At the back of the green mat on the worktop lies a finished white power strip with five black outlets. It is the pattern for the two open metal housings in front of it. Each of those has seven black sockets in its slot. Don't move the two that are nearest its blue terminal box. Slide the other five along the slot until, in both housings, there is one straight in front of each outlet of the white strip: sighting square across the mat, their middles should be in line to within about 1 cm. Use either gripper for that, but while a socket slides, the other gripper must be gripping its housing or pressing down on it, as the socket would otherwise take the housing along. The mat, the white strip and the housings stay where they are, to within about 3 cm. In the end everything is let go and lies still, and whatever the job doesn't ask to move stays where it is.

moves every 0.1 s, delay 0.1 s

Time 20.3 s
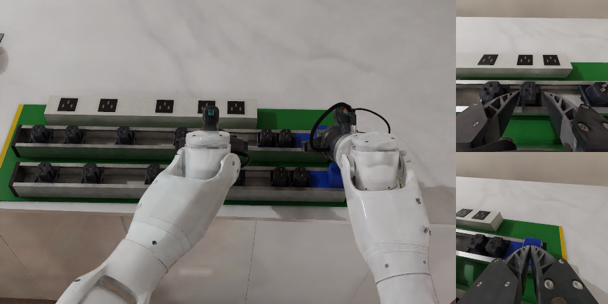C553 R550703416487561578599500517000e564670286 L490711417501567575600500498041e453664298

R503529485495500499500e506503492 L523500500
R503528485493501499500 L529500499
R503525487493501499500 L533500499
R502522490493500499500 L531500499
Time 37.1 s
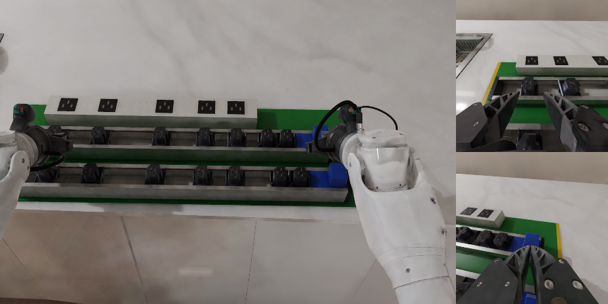C553 R551699411487564575599500516000e571669283 L403703410501567575600501498041e396655282

R500497475503504500540 L500490478504500499536
R498500453505505501540 L497489459507500501522
R498501439507507502540 L500489444509500501500
R498506431507507502533 L500496435508500500500
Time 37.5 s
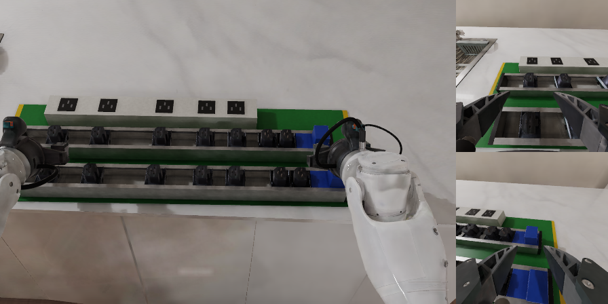C553 R552696398493559581600499509051e570675270 L402698399501560580600500499076e390654270

R497508430507507501518e501509422 L502501435508501500500
R499508444504506500505e503500438 L501505448506501501500
R498509458502503500500 L502508461503501501500
R499504479 L500505480e497493483
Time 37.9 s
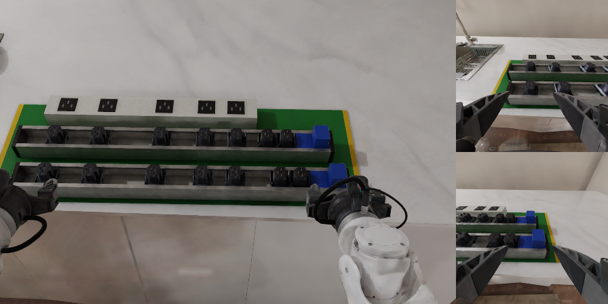C553 R552697377500551586600500500075e570679245 L402697378501551586600500499076e380646248

R499505492 L500503493e501501493
R500500500
hold
hold
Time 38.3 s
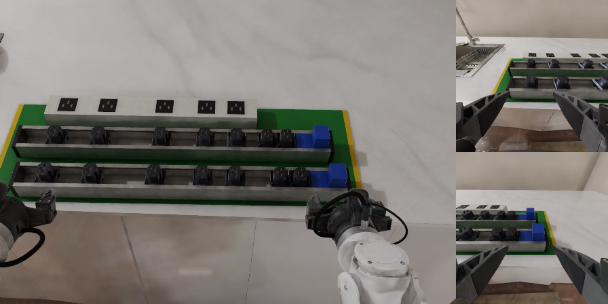C553 R551698371501550587600500499075e569679239 L402698373501550587600500499076e379645244

hold
hold
hold
hold
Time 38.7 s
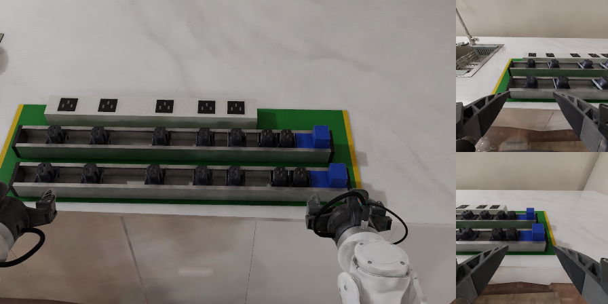C553 R551698371501550587600500499075e569679239 L402698373501550587600500499076e379645244

hold
hold
hold
hold
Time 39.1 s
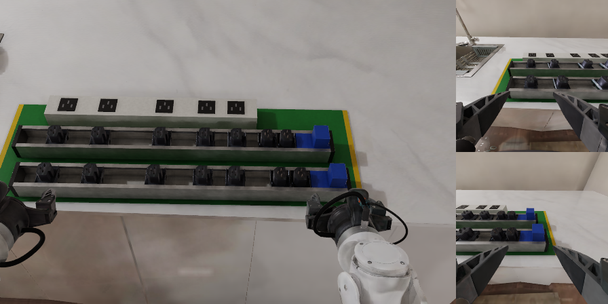C553 R551698371501550587600500499075e569679239 L402698373501550587600500499076e379645244

hold
hold
hold
hold
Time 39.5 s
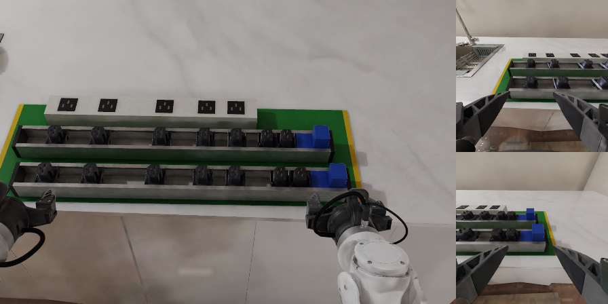C553 R551698371501550587600500499075e569679239 L402698373501550587600500499076e379645244

done
